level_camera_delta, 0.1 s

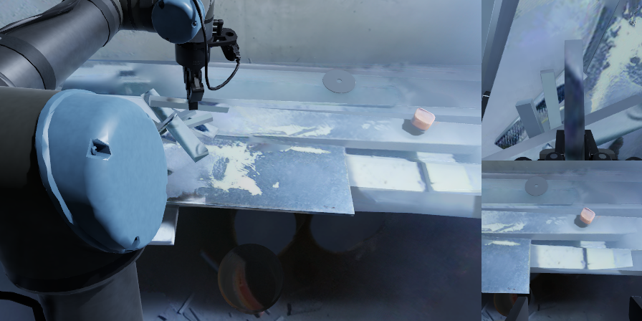R 372 341 288, 4 88 47, 100 -1 -6, 88. L -131 618 558, -13 97 -19, 28 -15 -95, 19. Camera 762, -2 85 53, 100 2 0

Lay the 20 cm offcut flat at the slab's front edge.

L500497501500500500481
